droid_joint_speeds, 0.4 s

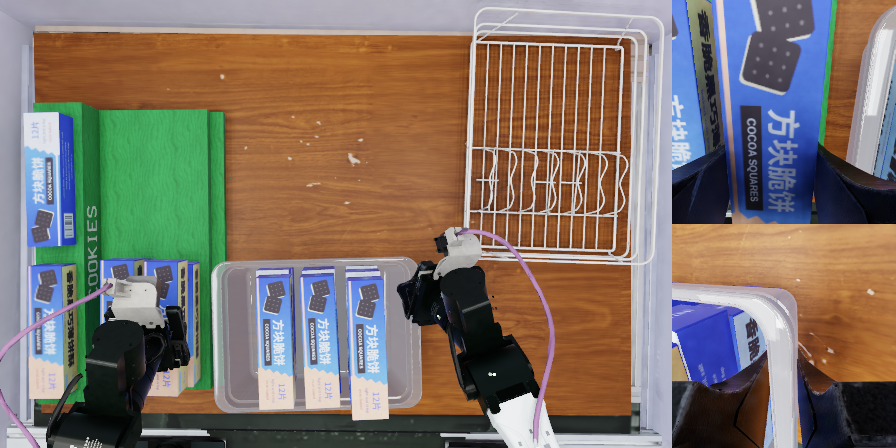R joints 22 94 62 -25 -11 29, 337 -115 105, 44 38 -82, 3 -91 -40, 17. L joints -10 72 58 -47 -6 -8, 274 275 143, 49 1 -87, 2 -100 0, 53. Camera 452 8 971, -2 0 -100, 2 -100 0

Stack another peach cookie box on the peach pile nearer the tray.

[0.00, 0.00, 0.00, 0.00, 0.00, 0.00, 0.99, 0.00, -0.01, -0.18, 0.16, 0.00, -0.02, 0.80]
